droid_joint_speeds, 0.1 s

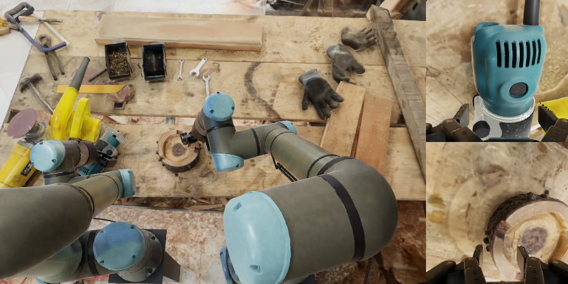R joints 105 -90 137 -151 -79 -4, 366 62 72, 17 26 -95, -37 91 18, 47. L joints 101 -94 157 -179 -99 39, 330 386 49, 46 -6 -89, 45 87 17, 88. Camera -109 -5 991, 46 1 -89, 2 -100 0

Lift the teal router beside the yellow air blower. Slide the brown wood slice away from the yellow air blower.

[0.00, 0.05, 0.01, -0.06, 0.00, 0.00, 0.47, 0.04, 0.05, -0.04, 0.05, -0.06, 0.03, 0.00]
